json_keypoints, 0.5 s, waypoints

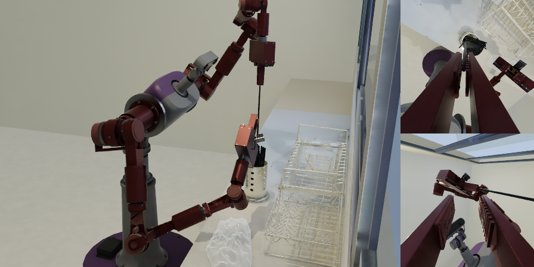R 558 -101 369, 0 77 64, 0 64 -77, 26. L 531 68 471, 3 -11 -99, 58 -81 11, 4. Base. Camera 982 -1721 923, -34 87 -34, 93 37 0
{"right": {"points": [558.2, -192.8, 292.3, 558.0, -115.3, 386.8, 557.9, -85.8, 351.3]}, "left": {"points": [528.1, 81.6, 590.5, 538.2, 58.5, 472.6, 524.3, 77.7, 470.0]}, "base": [0.0, 0.0, 0.000]}

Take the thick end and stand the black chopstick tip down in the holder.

{"right": {"points": [558.3, -192.7, 292.3, 557.9, -115.2, 386.8, 557.8, -85.7, 351.4]}, "left": {"points": [530.7, 116.9, 612.1, 543.6, 67.0, 503.2, 534.9, 85.2, 495.9]}}
